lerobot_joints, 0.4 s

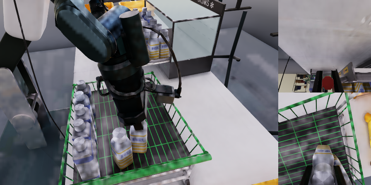R joints -43 -111 74 -81 -136 33 -109, 256 -615 199, 19 -5 -98, -26 -97 0, 36. L joints -1 56 -5 -124 77 67 -26, 204 201 130, 3 -57 -82, 100 6 0, 15. Camera 195 -957 575, 15 76 -63, 98 -21 -3
{"right_j1.pos": -43.2, "right_j2.pos": -111.2, "right_j3.pos": 73.9, "right_j4.pos": -81.0, "right_j5.pos": -136.1, "right_j6.pos": 33.2, "right_j7.pos": -108.9, "right_grip.pos": 74, "left_j1.pos": -0.6, "left_j2.pos": 55.9, "left_j3.pos": -5.0, "left_j4.pos": -124.1, "left_j5.pos": 76.8, "left_j6.pos": 66.9, "left_j7.pos": -25.9, "left_grip.pos": 31}

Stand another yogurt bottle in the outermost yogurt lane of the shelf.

{"right_j1.pos": -43.9, "right_j2.pos": -118.9, "right_j3.pos": 64.7, "right_j4.pos": -102.1, "right_j5.pos": -114.4, "right_j6.pos": 32.9, "right_j7.pos": -82.7, "right_grip.pos": 0, "left_j1.pos": -0.6, "left_j2.pos": 55.9, "left_j3.pos": -5.0, "left_j4.pos": -124.1, "left_j5.pos": 76.8, "left_j6.pos": 66.9, "left_j7.pos": -25.9, "left_grip.pos": 0}
